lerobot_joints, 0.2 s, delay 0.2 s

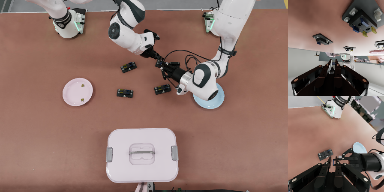R joints 21 29 41 -119 38 168 -120, 315 95 146, -12 60 -79, 68 63 37, 18. L joints -33 36 7 -112 -64 95 -31, 337 108 107, -67 -64 -37, 70 -72 -3, 16. Camera 869 28 1034, -35 -3 -94, -1 100 -2
{"right_j1.pos": 21.2, "right_j2.pos": 29.2, "right_j3.pos": 41.2, "right_j4.pos": -118.9, "right_j5.pos": 37.8, "right_j6.pos": 167.5, "right_j7.pos": -120.1, "right_grip.pos": 21, "left_j1.pos": -32.6, "left_j2.pos": 36.3, "left_j3.pos": 6.8, "left_j4.pos": -111.8, "left_j5.pos": -64.0, "left_j6.pos": 95.1, "left_j7.pos": -31.4, "left_grip.pos": 18}

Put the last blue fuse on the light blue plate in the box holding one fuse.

{"right_j1.pos": 21.2, "right_j2.pos": 29.2, "right_j3.pos": 41.2, "right_j4.pos": -118.9, "right_j5.pos": 37.8, "right_j6.pos": 167.5, "right_j7.pos": -120.1, "right_grip.pos": 21, "left_j1.pos": -32.7, "left_j2.pos": 35.4, "left_j3.pos": 7.1, "left_j4.pos": -112.5, "left_j5.pos": -62.8, "left_j6.pos": 95.1, "left_j7.pos": -31.7, "left_grip.pos": 0}
